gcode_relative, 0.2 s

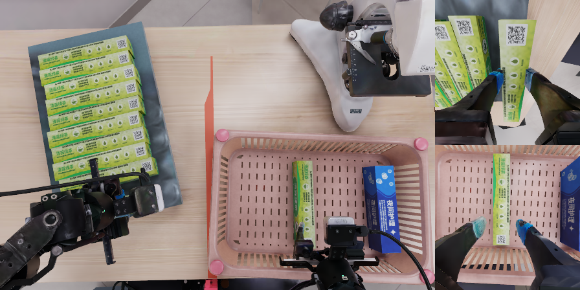R 205 -209 101, 55 -2 -84, -2 -100 0, 46. L 260 157 144, 1 -7 -100, -98 -20 0, 27. Camera 292 -18 714, 13 -1 -99, -3 -100 0

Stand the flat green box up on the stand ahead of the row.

T1 G91 G1 X1.0 Y0.0 Z0.0 A0.1 B-0.1 C0.1 S44.7
T2 G91 G1 X-0.1 Y0.4 Z0.2 A0.0 B0.0 C0.0 S0.0
